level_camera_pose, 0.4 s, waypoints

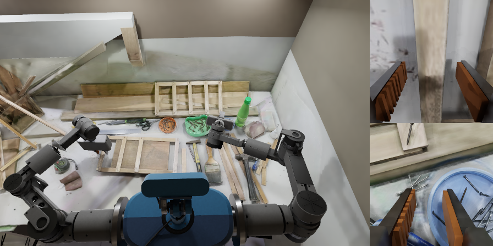R 199 1070 726, 20 74 64, 96 -1 -29, 21. L -438 1060 521, 0 100 1, 100 0 -4, 41. Camera 1100, -1 83 55, 100 1 0
R550768432520574564596499471021 L391765380500600501600500496041

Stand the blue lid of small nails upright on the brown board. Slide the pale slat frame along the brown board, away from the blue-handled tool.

R550768431520574564596499471020 L391766380500600501600500496040
